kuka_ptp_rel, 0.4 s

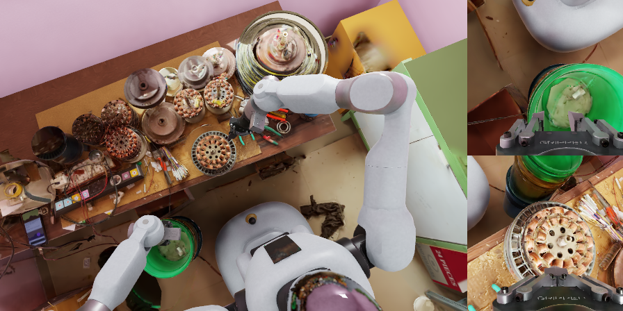R joints 42 68 -117 88 33 24 -24, 470 -36 552, -5 53 -85, 63 67 38, 0. L joints -4 -14 88 -114 10 15 54, 249 331 416, -10 -3 -99, -88 48 7, 32. Camera 231 59 1735, 14 -7 -99, -44 -90 0

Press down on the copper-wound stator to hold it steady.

R: PTP_REL {A1 -1.00, A2 0.84, A3 0.44, A4 -0.43, A5 -7.53, A6 1.21, A7 5.28}
L: PTP_REL {A1 -2.78, A2 -3.67, A3 -2.70, A4 -0.12, A5 -3.40, A6 0.58, A7 3.85}
L: GRIP(32.1)
